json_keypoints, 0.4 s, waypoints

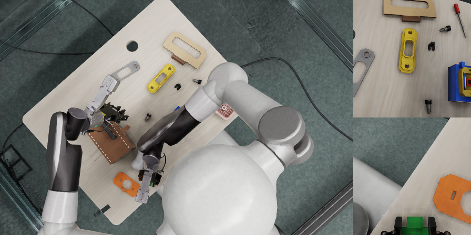R 128 178 25, -31 46 -83, 84 55 -1, 35. L 395 60 190, -9 -46 -89, -96 -19 20, 14. Camera 182 -22 1421, 5 -4 -100, -67 -74 0
{"right": {"points": [165.4, 122.7, 124.8, 105.5, 163.1, 25.2, 151.2, 193.2, 24.9]}, "left": {"points": [405.3, 114.9, 296.2, 378.2, 57.0, 193.2, 410.9, 63.5, 186.5]}}

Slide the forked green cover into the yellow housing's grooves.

{"right": {"points": [161.8, 128.1, 115.0, 104.0, 169.7, 15.2, 146.2, 197.5, 15.2]}, "left": {"points": [405.4, 115.0, 296.0, 378.2, 57.1, 193.1, 410.6, 63.5, 186.4]}}
